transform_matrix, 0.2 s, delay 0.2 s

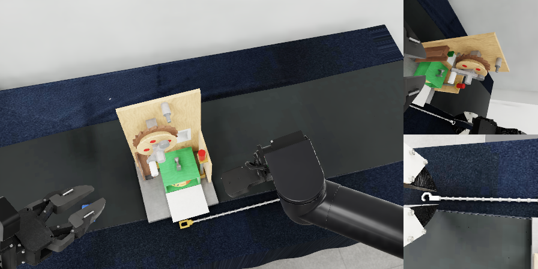R 412 -272 27, 1 -27 -96, 100 4 0, 25. L 436 176 238, 50 -76 -42, -83 -55 0, 26. Camera 151 24 1007, 43 -10 -90, -22 -97 0
right matrix: -0.035 0.999 0.008 0.412 0.962 0.035 -0.272 -0.272 -0.272 -0.002 -0.962 0.027; gripper: 0.025
left matrix: 0.237 -0.834 0.499 0.436 -0.351 -0.552 -0.756 0.176 0.906 0.003 -0.424 0.238; gripper: 0.026

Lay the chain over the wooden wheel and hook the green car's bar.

right matrix: -0.035 0.999 0.006 0.411 0.961 0.035 -0.273 -0.275 -0.273 -0.003 -0.962 0.018; gripper: 0.024
left matrix: 0.237 -0.833 0.500 0.436 -0.351 -0.553 -0.756 0.176 0.906 0.004 -0.423 0.237; gripper: 0.027
